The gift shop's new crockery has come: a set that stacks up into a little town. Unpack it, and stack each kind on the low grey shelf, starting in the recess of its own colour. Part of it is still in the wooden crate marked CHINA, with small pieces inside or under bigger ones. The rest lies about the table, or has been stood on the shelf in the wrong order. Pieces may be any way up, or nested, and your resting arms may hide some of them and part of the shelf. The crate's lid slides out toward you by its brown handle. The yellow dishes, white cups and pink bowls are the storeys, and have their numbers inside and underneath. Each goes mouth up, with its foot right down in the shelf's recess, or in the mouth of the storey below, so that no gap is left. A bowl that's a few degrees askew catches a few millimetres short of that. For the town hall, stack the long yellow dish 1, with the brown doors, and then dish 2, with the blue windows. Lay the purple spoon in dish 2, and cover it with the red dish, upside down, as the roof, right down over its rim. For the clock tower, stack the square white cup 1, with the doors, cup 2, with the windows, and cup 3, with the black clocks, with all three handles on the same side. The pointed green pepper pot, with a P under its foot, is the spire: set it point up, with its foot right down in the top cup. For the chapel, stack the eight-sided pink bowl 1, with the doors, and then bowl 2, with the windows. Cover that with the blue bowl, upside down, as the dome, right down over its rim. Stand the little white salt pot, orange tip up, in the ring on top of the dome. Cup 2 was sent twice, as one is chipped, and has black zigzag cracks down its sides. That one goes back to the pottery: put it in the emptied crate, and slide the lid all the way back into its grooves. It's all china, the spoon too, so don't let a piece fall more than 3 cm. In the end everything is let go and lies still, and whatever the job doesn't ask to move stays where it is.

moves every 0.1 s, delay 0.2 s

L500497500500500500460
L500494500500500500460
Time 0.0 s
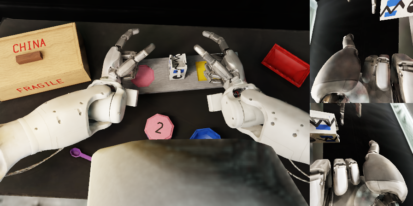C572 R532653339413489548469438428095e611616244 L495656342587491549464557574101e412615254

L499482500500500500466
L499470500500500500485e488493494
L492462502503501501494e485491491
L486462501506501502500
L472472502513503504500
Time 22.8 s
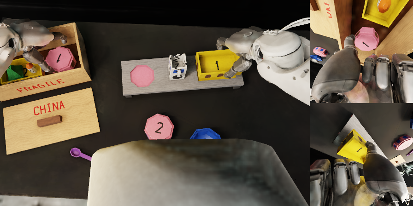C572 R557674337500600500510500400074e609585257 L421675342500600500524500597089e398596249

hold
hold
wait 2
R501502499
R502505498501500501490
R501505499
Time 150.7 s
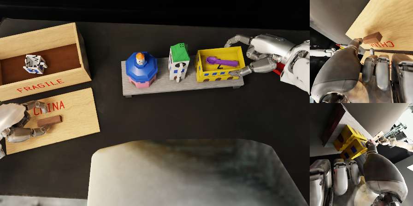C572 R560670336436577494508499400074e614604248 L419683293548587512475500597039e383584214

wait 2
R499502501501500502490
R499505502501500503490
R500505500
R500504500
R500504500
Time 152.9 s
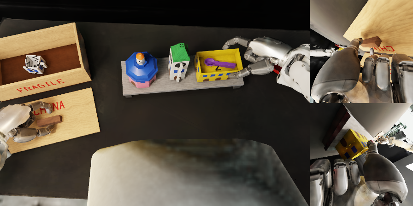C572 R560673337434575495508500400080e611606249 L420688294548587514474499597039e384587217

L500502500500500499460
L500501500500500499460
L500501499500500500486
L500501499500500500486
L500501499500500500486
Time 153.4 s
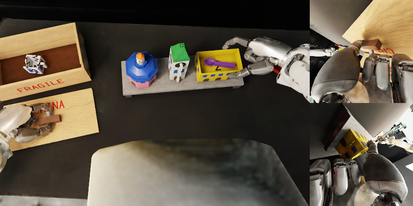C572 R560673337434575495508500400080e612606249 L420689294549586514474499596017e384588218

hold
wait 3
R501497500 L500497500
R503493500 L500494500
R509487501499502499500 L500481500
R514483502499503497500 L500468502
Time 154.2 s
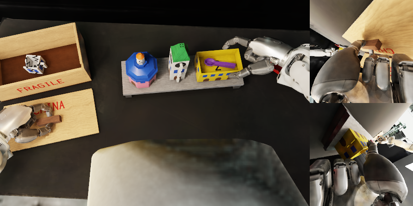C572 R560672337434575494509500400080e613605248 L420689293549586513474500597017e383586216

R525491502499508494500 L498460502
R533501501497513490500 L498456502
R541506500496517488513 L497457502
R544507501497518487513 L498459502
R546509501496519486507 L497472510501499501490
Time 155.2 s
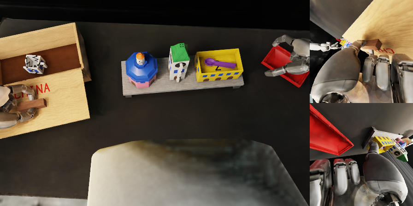C572 R599674338471595511455496411092e624596237 L419661299546587515471499596017e383575204

R528508500498512492500 L499498501
R517510501499507495500 L500498501
R507511501499503497500 L500498502
R501510501 L500499502
R499506500
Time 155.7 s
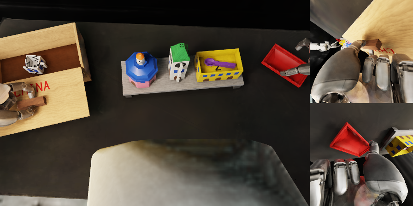C572 R612679338486598511439500421092e624596237 L419661299546587515471499596017e383576205

hold
hold
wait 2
L499503502500499501490
L499506504
L500507503
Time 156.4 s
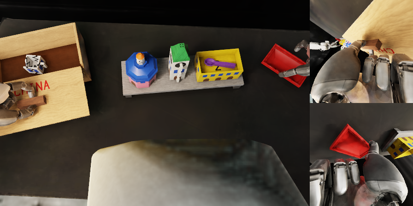C572 R611680339486598511439500421092e623597238 L419661300546587516470498595017e383576205

L500506500
L501504500
L502502500
L502503500501500499490
L501505500
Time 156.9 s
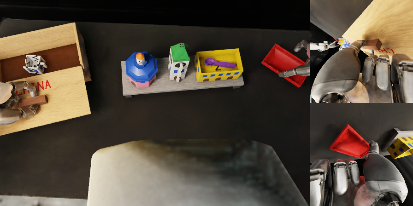C572 R611680339487598511439500421092e623597238 L419663301546588516470498595017e383578207

L500505499500500499490
L499504499500500498490
L500503499
hold
hold
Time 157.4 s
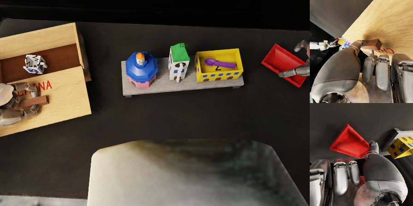C572 R611680339487598511439501421092e623597238 L419665301548586517470498595017e383578208

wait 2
L500500501
L499500503
L497500509
L496499515
L495499521
L494499525
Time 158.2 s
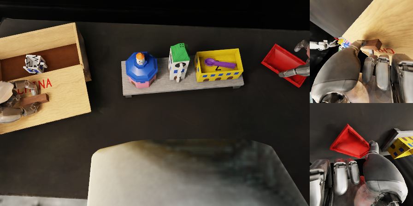C572 R611680339487598511439501421092e623597238 L418665305548586517470498595017e383580211

L493499526501500500514
L494499526501500500508
L494499526500500500506
L494499526
L494499526
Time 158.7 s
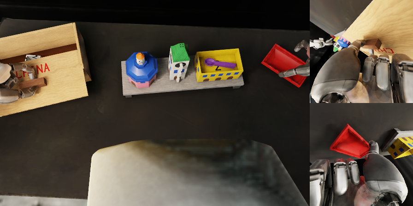C572 R611680339487598511439501421092e623597238 L414665318547586517470498595021e384585219

L494500526
L494500525
L494499525
L495499522
L497499519
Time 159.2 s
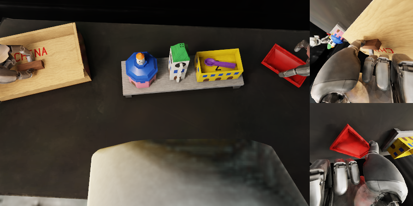C572 R611680339487598511439501421092e623597238 L411665331547586517470498595021e386590228

L498500512
L499500506
L499500502
hold
hold
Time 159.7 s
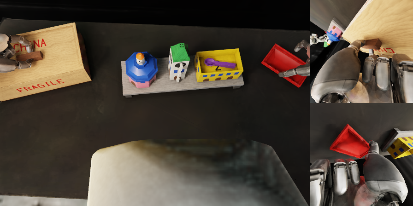C572 R611680339487598511439501421092e623597238 L410665336548586517470498595021e388593233

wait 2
R501504501 L499499501500500500520
R502508501 L499499501500500500520
R500508500 L500500500500500500511
R499508500
R499507501
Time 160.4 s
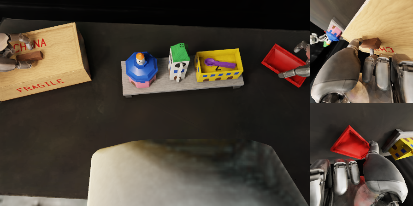C572 R612682339487598511438501421092e623598239 L409665337548586517470498595038e388593233

R499506501
R499503500
R499502500
R500501500500500500460
R500500500500500500460
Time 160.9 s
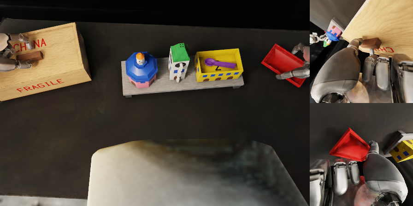C572 R612685339487599511438501421092e622599240 L410665337548586517470498595039e388593233

R500500500500500500460
R499500500500500500460
R500500500500500500460
hold
hold
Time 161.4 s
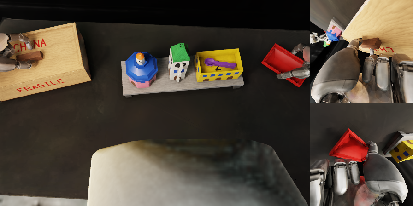C572 R612685339487599511439501421084e622599239 L410665337548586517470498595039e388592232

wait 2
R500495500 L499496500
R499491500 L498492500
R494485498500502505490 L503485498499500498500
R489482496500502510490 L509481496498499496500
R480477492501504518490 L527482494496497490500
R470473488502505525490 L544484491494496485500
R467470486502506528490 L554484488493496481506
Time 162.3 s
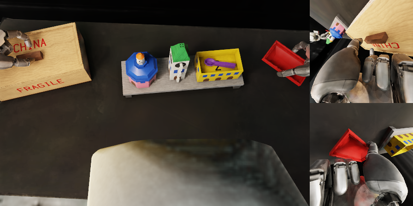C572 R606677337472595512436491423084e625597235 L415658335554583515468504595039e387590230

R466469486501506529490 L558483487492496480506
R466469486501506529490 L560483488492496480500
R466469486502506530490 L560483488492495479500
R465469486502506530490 L561484487492495479500
R465469486501506529490 L560483487492496480500
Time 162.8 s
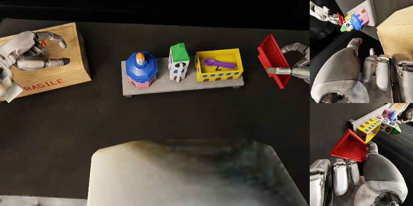C572 R587661329427566520443458430084e630595225 L447648329580559510467530590043e387590229

R465469485501506529490 L561483487491496480500
R466469485501506529490 L561483487491496479500
R465469486501506530490 L561483487492496479500
R464469486502506530490 L561483487492495479500
R464470485502506529490 L562483487492495479500
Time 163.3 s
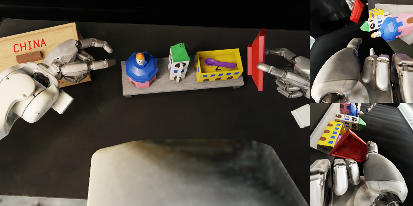C572 R567644321406516531466433434084e632595218 L479639322596525511476555580043e390596234

R465470486501506529490 L562483487492496479500
R468473487501505526490 L562483487492497480500
R471476488501504523490 L561484487492496480500
R481485493501503515490 L558485492493497484500
R491493497501501507490 L555486497495498489500e537523527
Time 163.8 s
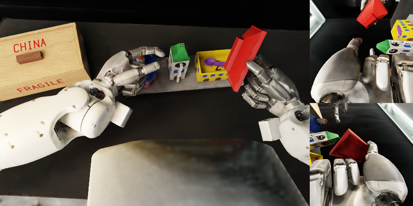C572 R549629314414469540497425434084e631598218 L512629316598489519494572570043e400608245

R497497499 L546489503498499494500e534514525
R499498499 L538492505
L523495504
L512497501
L504500501
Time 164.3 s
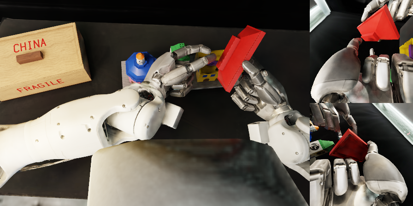C572 R547627313416463541500425434084e630600219 L534624316596480521501575567043e415617256

hold
hold
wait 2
L505499501
L509498502500499501500
L510497502
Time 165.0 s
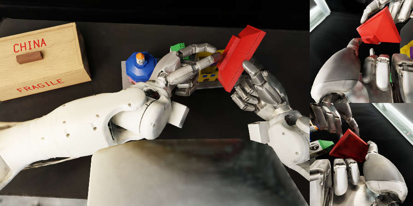C572 R547627313416463541501425433084e630600219 L535624317596480521501575566043e418617257

L510497502
L509498502
L507499501
L504499501
L503499501
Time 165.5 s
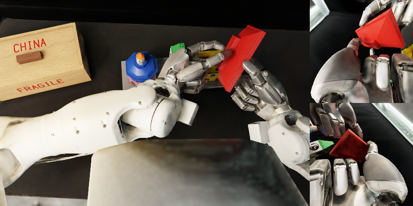C572 R547627313416463541501425433084e630600219 L540623318596481522500575567043e421618260

L502500500500500500460
L501500500500500500460
L500500500500500500478
L500500500500500500478
L500500500500500500478
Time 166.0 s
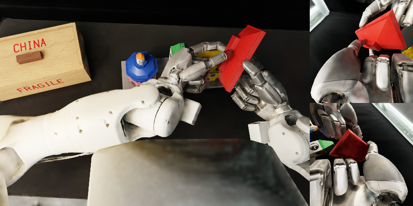C572 R547627313417463541500425433084e630600219 L541623318596481522500575567025e422618260

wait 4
R500500500500500500514
R500500500500500500514
R500500500500500500514
hold
hold
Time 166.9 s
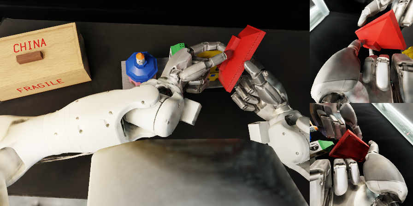C572 R547627313417463541501425433092e630600219 L541623318596481522500575567025e422618260

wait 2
R504502499
R507504497
R511508493501499497500
R514511491502498493500
R512516490505496484500 L496500500
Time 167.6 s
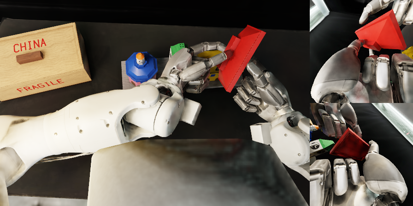C572 R550628312416464540500426433092e631599218 L541623318596481522500575567025e422617260

R508520489508494476500 L492500500
R508522489510493471500 L482502499501501501490
R509523488510492469500 L474504498502501502490
R510524487510492469500 L481512494508505508490
R509524487511492469500 L491518489513510514490
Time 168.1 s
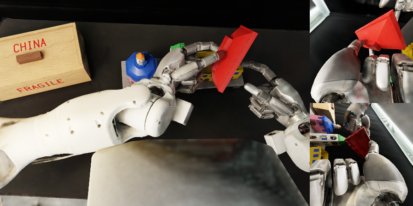C572 R554639305403501526478442421092e633594213 L534623318596482521499574568025e417615259

R508524488511492469500 L497523486516513518490
R508523488511492469500 L499526484518515521490
R509523487511492469500 L500528483519516522490
R509523487510492469500 L500528483519515521490
R507521489509493473500 L501528483519515521490
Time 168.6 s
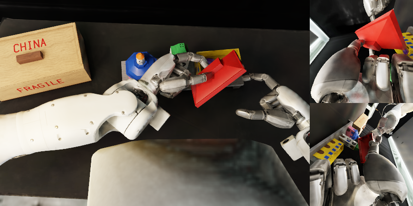C572 R559652298416552517468478408092e634590209 L532636309599514495498548588025e412606260

R506518491508494477500 L502527483519516522490
R504511494505496486500 L506528483519516522490
R502505497502499493500 L509529482519515521490
R501502499501500497500 L513536482518515520490
L515543484517514520490
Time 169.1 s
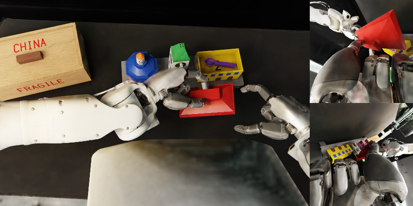C572 R561660294438576517473500404092e634589207 L534653300580557482512515598025e417598266

L514547487512511515490
L511548491508507509490
L506542495504503504490
L502533498
L501520499
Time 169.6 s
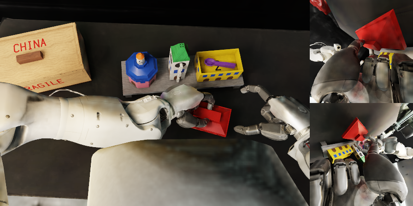C572 R561660294438577518473500404092e634589207 L539677295561577483526500597025e430600272

L501510498
L501503499
hold
hold
hold
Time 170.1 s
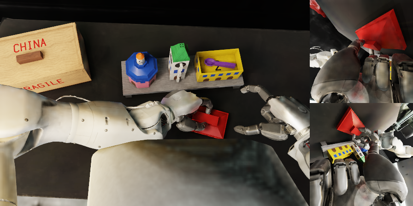C572 R561660294438577518473500404092e634589207 L540682294561577483526500597025e433604272

L500502500
L500504499499500501490
L500505499
L500505500
L500504500
L500502500
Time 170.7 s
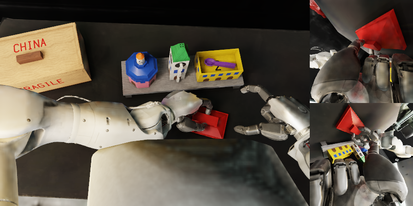C572 R561660294438577518473500404092e634589207 L540684294561578483526501596025e434605272

hold
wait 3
L500501500500500500521
L500501500500500500521
L499500499500500500518
hold
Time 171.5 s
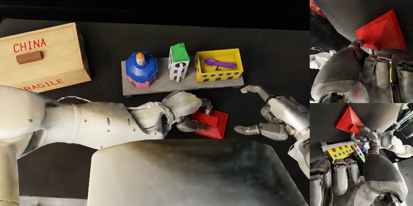C572 R561660294438577518473500404092e634589207 L540685294561577483526501596037e434605272

hold
hold
hold
R497502500500500500460 L499496501
R493503499500500500460 L497492501
R481509498500500500473 L490486502501499501500
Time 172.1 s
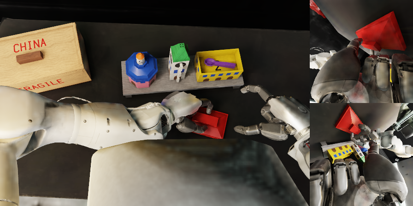C572 R561660294438576518473500404071e634590208 L539684294561577483526501596040e432604272

R471514498500500500493 L484482502502499502500
R465523499 L471482503504499505500
R465530500 L461483503506498507500
R473533500 L454482504507497509500
R481533501 L451480504508497510500
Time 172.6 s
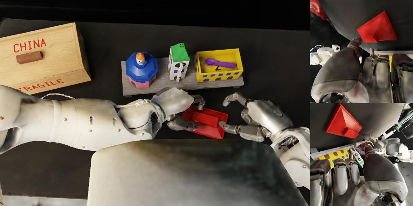C572 R547670294438577518472500404044e631597216 L528676295556582489524497597040e423595270

R489523501 L450480504508497510500
R494512501 L450480504508497509500
R498505501 L451480504508497509500
L451480504508497510500e470475470
L456482503507497509500e473480470
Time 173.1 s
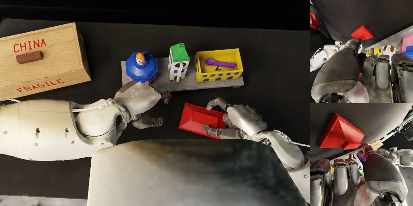C572 R542680295438576518472500404044e627604224 L501665297540591504521486597040e406581260

L462484503507498507500
L476490502504499504500
L488495501502499502500
L496498500
hold
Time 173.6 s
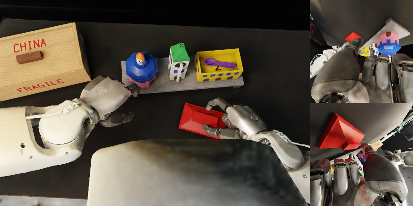C572 R542680295438576518473500404044e627605224 L485659298530594514520479596040e396575248

hold
hold
R499503500
R497507500499499500500
R497508501
R497508501
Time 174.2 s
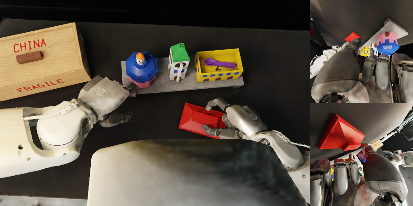C572 R541681295438577517473500404044e627605225 L485659298529595515520479596040e395574247

R497507500
R497505500
R498503500
R499502500
R500501500500500500460
